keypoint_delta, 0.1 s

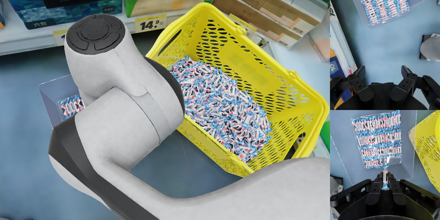R -18 598 109, 6 99 -16, 96 -1 27, 10. L -345 514 142, -2 100 -1, 5 0 -100, 85. Camera 830, 16 96 25, 99 -16 0

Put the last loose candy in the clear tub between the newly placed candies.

R499543490513500499493501497
